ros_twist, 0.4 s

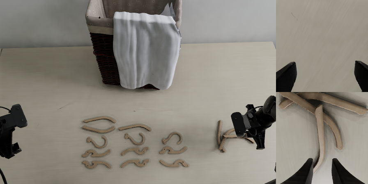R 257 -422 58, 0 0 -100, 100 -2 0, 25. L 205 427 124, 2 2 -100, -84 -54 -2, 80. Camera -2 3 855, 48 -1 -88, 0 -100 1

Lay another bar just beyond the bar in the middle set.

right_twist: {linear: {x: 0.001, y: -0.001, z: -0.080}, angular: {x: -0.01, y: 0.00, z: 0.00}}
right_gripper: {position: 0.024}
left_twist: {linear: {x: 0.000, y: 0.000, z: 0.000}, angular: {x: 0.00, y: 0.00, z: 0.00}}
left_gripper: {position: 0.080}
